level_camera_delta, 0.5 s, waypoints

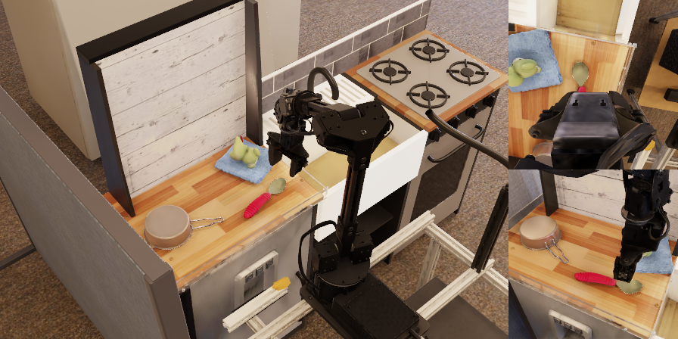R 64 901 917, -5 100 0, 75 4 -65, 37. Camera 1134, 0 71 71, 100 0 0

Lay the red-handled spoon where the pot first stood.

R517486510500500499501
